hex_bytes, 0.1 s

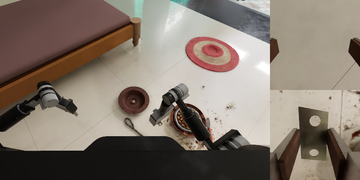R 151 807 279, 1 100 0, 80 0 60, 27. L -412 777 326, 0 100 -1, 92 0 -38, 73. Base. Camera 878, 0 84 54, 100 0 0

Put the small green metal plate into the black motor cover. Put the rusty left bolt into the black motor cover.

95D8167E38118098C2FFF800800800800800800012800800800
